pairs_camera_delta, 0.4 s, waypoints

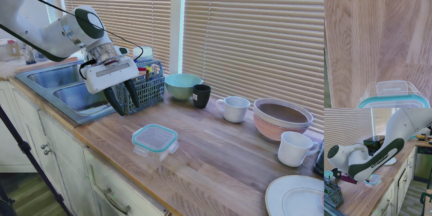R -115 -4 705, 42 90 13, 60 -38 71, 67. Camera 465, 1 -88 -47

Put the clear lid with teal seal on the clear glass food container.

position x=-2 y=-1 z=-7 rotation rx=+0.0 ry=-1.6 rz=-0.3 grip=+1
